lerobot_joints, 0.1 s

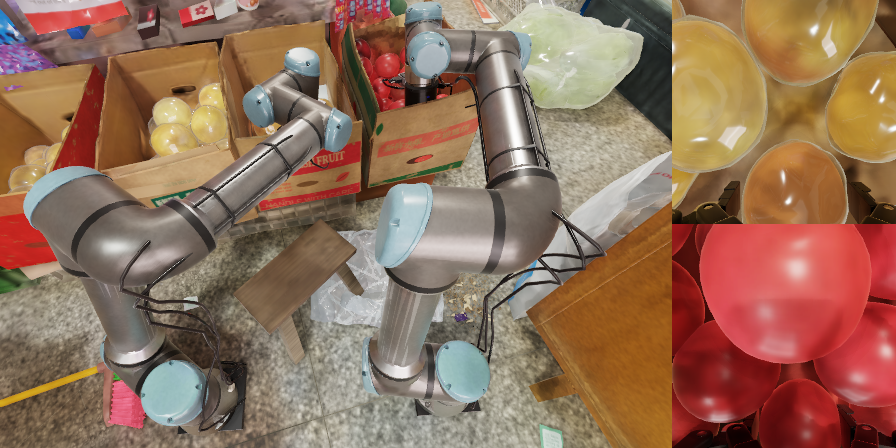R joints 80 -75 73 -73 -98 158, 542 -291 110, -28 -10 -96, 24 -97 3, 64. L joints 51 -70 78 -91 -88 -186, 560 25 41, -6 10 -99, -56 -83 -5, 88. Camera -107 -39 795, 52 -2 -85, -7 -100 -2
{"right_j1.pos": 80.2, "right_j2.pos": -74.7, "right_j3.pos": 72.8, "right_j4.pos": -73.2, "right_j5.pos": -98.1, "right_j6.pos": 157.5, "right_grip.pos": 73, "left_j1.pos": 50.5, "left_j2.pos": -69.8, "left_j3.pos": 77.6, "left_j4.pos": -91.5, "left_j5.pos": -87.5, "left_j6.pos": -185.7, "left_grip.pos": 100}

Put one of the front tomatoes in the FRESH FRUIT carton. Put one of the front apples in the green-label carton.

{"right_j1.pos": 80.2, "right_j2.pos": -74.8, "right_j3.pos": 72.9, "right_j4.pos": -73.2, "right_j5.pos": -98.1, "right_j6.pos": 157.5, "right_grip.pos": 72, "left_j1.pos": 50.5, "left_j2.pos": -69.8, "left_j3.pos": 77.6, "left_j4.pos": -91.5, "left_j5.pos": -87.5, "left_j6.pos": -185.7, "left_grip.pos": 95}
